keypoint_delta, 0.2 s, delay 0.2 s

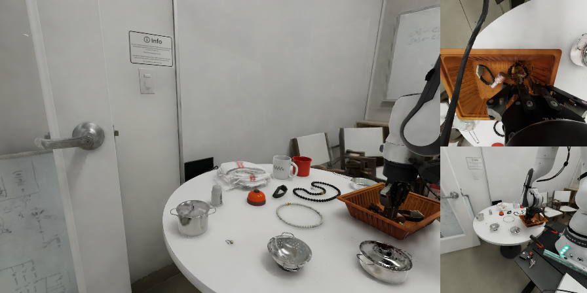R 501 349 582, 0 100 0, -89 0 -46, 18. Camera 403, 0 25 97, 100 -1 0

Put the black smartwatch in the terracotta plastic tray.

R471446524506500496493500503
